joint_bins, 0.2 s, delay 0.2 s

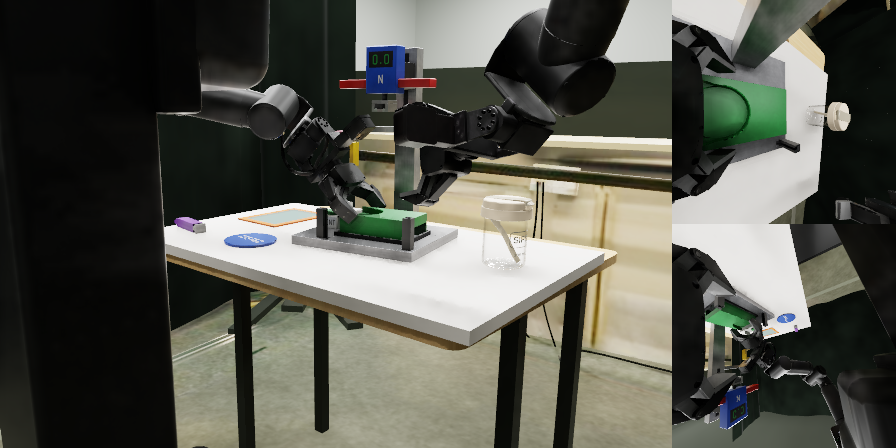R joints -3 -84 59 -109 59 -30 -37, 178 -195 183, 19 94 -28, 25 23 94, 107. L joints -22 33 -62 -97 11 29 -28, 324 -29 47, 11 -69 -71, -99 -16 0, 106. Camera -553 -718 276, 73 65 -21, 67 -75 0

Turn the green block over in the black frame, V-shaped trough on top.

128 128 128 128 128 128 128 255 128 126 127 130 127 128 129 186
